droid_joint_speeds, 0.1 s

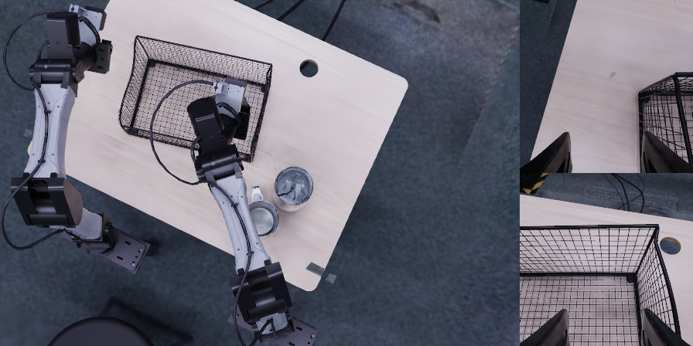R joints 44 105 90 -29 23 21, 408 74 218, 75 18 -64, 23 -97 0, 48. L joints 26 95 86 -48 6 10, 390 401 206, 53 14 -83, 25 -97 -1, 48. Camera 108 -142 1496, 14 7 -99, 44 -90 0

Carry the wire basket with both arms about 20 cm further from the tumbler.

[-0.13, -0.31, -0.52, 0.33, -0.09, -0.13, 0.29, -0.26, -0.30, -0.40, 0.10, -0.10, -0.19, 0.29]
